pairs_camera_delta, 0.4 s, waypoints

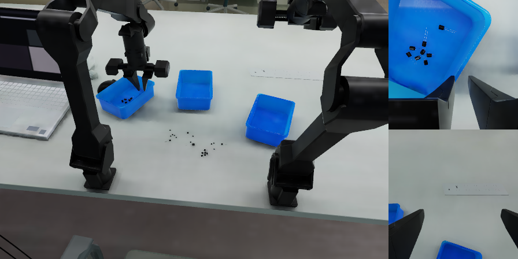R 254 -280 669, 8 -8 99, 99 7 -8, 86. L -171 -136 809, -1 70 71, 100 5 -4, 15. Camera 557, 1 -70 -71

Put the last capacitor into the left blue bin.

R: position x=+0 y=+0 z=+0 rotation rx=+0.1 ry=+0.0 rz=-0.1 grip=+1 | L: position x=+104 y=+58 z=-37 rotation rx=+0.1 ry=+29.7 rz=+30.2 grip=+1
